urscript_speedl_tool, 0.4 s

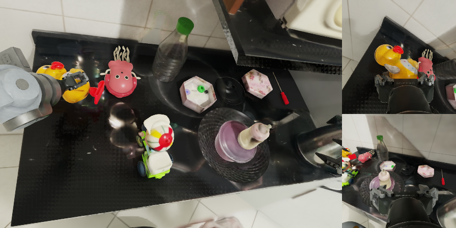R 624 444 234, -41 58 70, 86 -1 51, 102. L -112 596 393, 18 74 64, 78 -50 36, 87. Camera 690, 27 83 49, 95 -31 0

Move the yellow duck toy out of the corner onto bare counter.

speedl(in_tool([0.000, 0.000, 0.000, 0.00, 0.00, 0.00]), a=5) # right
rq_move(0) # right
speedl(in_tool([-0.019, -0.039, 0.084, 0.01, -0.01, 0.00]), a=5) # left
rq_move(106) # left
